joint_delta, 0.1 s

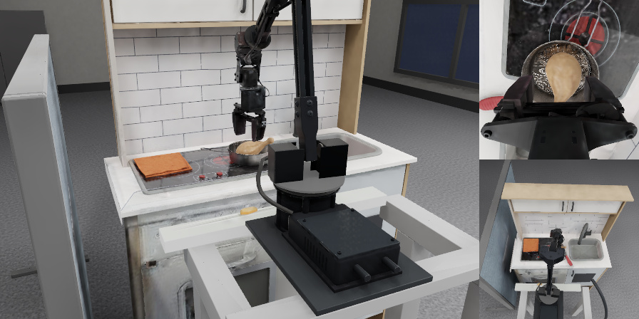R joints -7 14 20 1 56 66, 314 -39 132, 0 -1 -100, 97 26 -1, 56. Camera -466 283 391, 87 -34 -36, -36 -93 0

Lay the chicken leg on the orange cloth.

R499519508504471500500
